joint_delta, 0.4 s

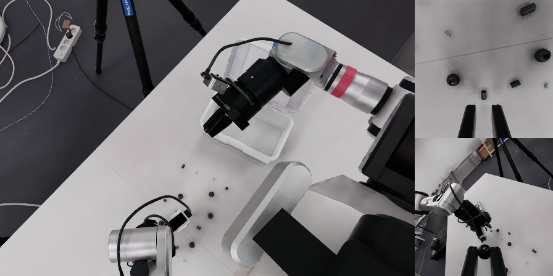R joints -8 -40 -4 -98 67 -73 39, 290 -171 274, 20 94 -29, 72 -34 -61, 14. L joints -29 23 -41 -89 -157 -81 -37, 248 118 38, 1 0 -100, -98 18 -1, 17. Camera 151 19 940, 19 -24 -95, -78 -62 0

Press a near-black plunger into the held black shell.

R500500500500500500500486 L484515471520519528482501
